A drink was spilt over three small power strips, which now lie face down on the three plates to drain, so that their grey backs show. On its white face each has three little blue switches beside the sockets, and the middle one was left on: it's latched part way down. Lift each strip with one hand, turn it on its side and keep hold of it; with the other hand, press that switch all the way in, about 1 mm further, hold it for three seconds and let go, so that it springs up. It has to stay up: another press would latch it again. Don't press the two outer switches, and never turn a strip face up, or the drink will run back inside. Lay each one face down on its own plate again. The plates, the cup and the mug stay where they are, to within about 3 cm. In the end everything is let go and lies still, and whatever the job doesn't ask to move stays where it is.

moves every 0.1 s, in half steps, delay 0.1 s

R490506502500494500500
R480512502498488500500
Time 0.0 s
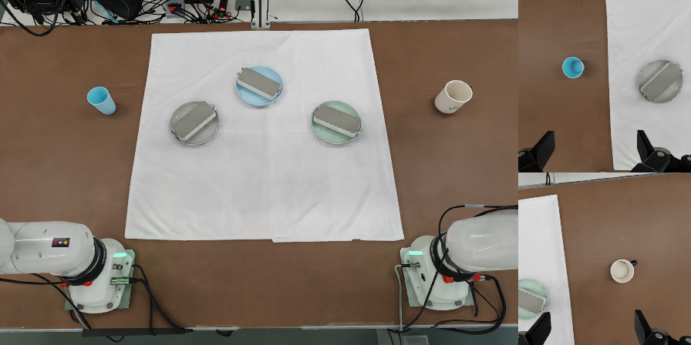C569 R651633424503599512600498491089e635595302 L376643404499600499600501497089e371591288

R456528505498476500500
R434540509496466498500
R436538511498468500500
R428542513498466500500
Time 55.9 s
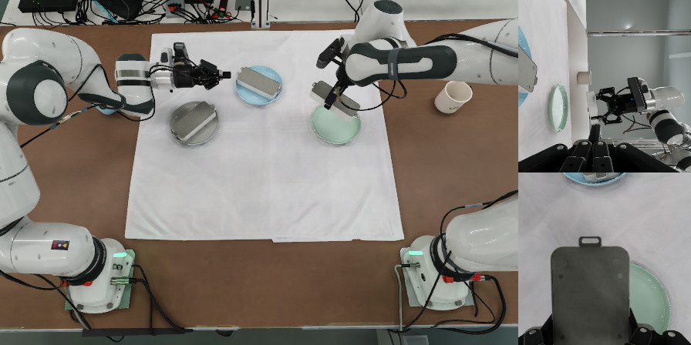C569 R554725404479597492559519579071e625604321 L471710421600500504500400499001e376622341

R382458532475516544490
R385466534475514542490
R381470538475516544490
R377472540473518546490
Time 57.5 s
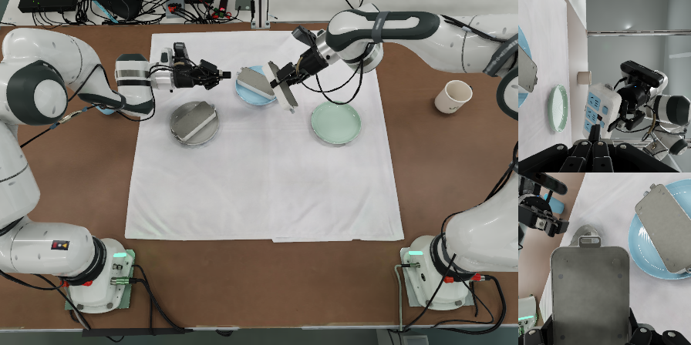C569 R506715412424562483552575541071e627622343 L471710421600500504500400499001e376622341

R411484551471530562490
R421482551471532562490
R431480553471532560490
R449480549477526550490
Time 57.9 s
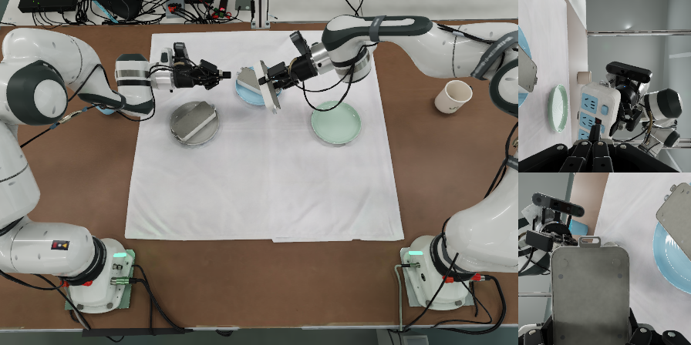C569 R495715413410543488539589525071e631633350 L471710421600500504500400499001e376622341

R459480549477528550490 L500500500
R463478549479528548490 L500498500
R469478546481526544490
R475482546481524540490 L500494496
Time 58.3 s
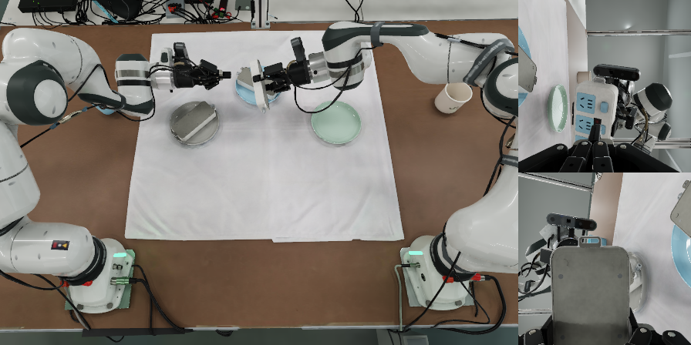C569 R489714414403525494524596514071e635644356 L471710421600500504500400499001e376622341

R479484546481524538490 L500490492
R481484546481524538490 L500484488
R487484544486520532490 L500486488
R489486542488518528490 L500484486
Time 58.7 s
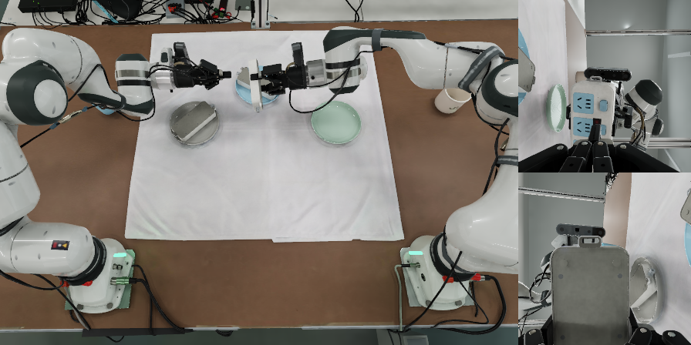C569 R487714415401515498515599508071e637652358 L471709421600499503499400499001e376622341

R493488544488518526490 L500482484
R495488542490518522490 L500486482
R497490540492516520490 L498488482
R499492538492514516490 L498492482
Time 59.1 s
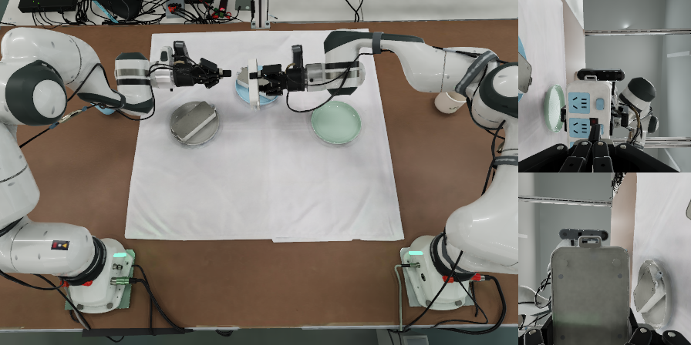C569 R485713416400510501510599505071e638656359 L471708421600499503499400499001e376622341

R499492536492512516490 L498494484
R501492536492512514490 L498494484
R501492536494512514490 L498494484
R502496530494510512490 L498494486
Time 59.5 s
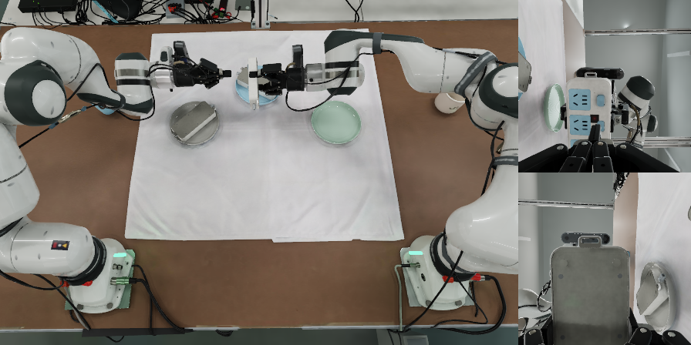C569 R485712417400508503508600504071e639658360 L471707421600499503499400499001e376621340

R500504518494508510490 L498494490
R498510506496504506490 L498498496
R496512498
R496508494 L498504504
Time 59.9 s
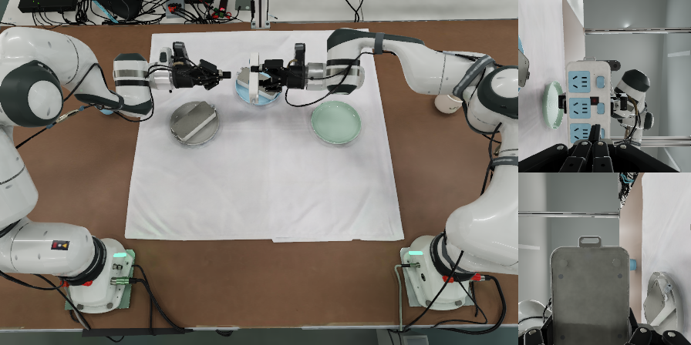C569 R486712421400503507503600501071e640662360 L471706418600500503500400499001e376619339

R496500494 L498504506
R498496494 L500504506
R500496496 L500502504
R500498496 L500502504
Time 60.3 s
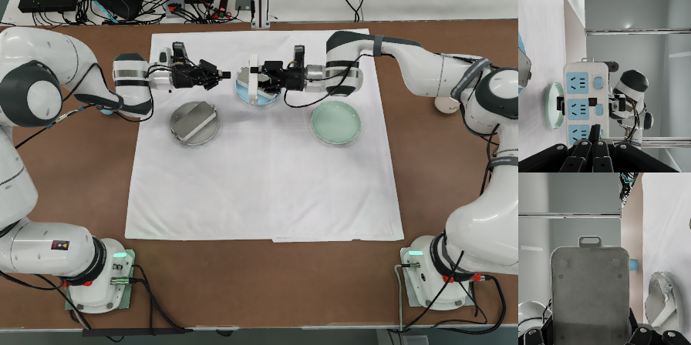C569 R485712421400502507502600501071e640664361 L471706419600500504500400499001e376619338

R502502496
R502504496
R502504496
R502504496
R502504496
R502504494
R500504494
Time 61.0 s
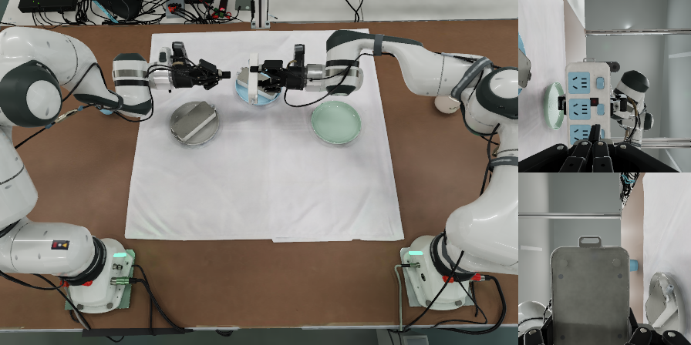C569 R485711421400502507502600501071e639663360 L471706419600500504500400499001e376619338

R500504492
R498504492
R500502494
hold
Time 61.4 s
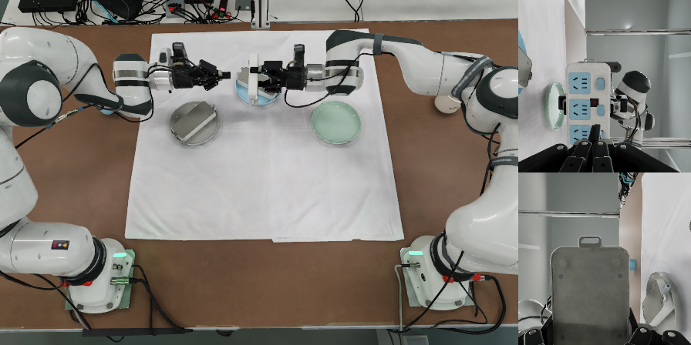C569 R485712421400503507504600502071e639662360 L471707419600500504500400500001e376619339

L500498504
hold
hold
hold
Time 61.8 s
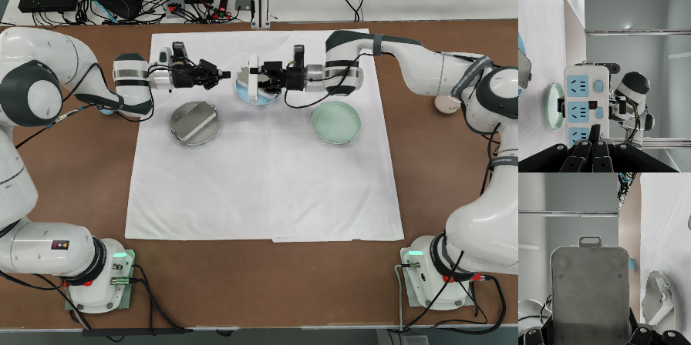C569 R485712420400504506504600501071e639662360 L471707419600500504500400499001e376620339

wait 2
L522498500500508496500
L544498503500516494500
L542500503500516494500
L548506503500512498500
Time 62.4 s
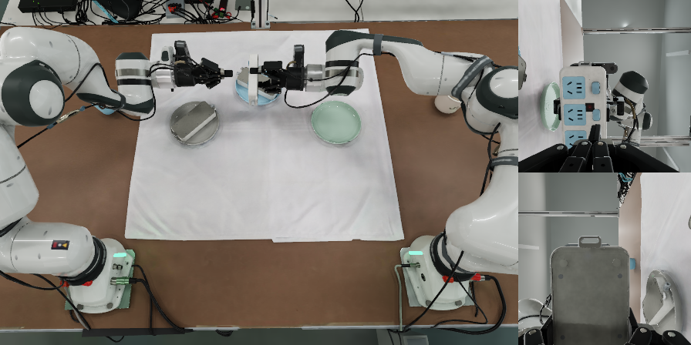C569 R485712420400504506504600501071e639662360 L474706420600498502498400499001e376621340

L546510503498508500500
L546508499498508502500
L542506497500506504500
L536506499500504504500
